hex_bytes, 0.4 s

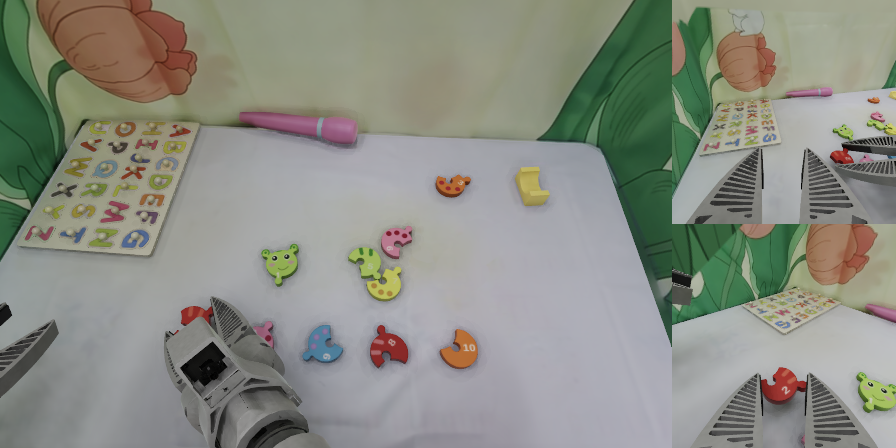R -195 509 166, -56 55 62, 74 -1 67, 58. L -349 413 132, 27 47 84, 95 1 -30, 53. Camera 562, -2 85 53, 100 3 0

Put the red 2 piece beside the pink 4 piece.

6BE7588E97FB8018009F78008008008008008008BD
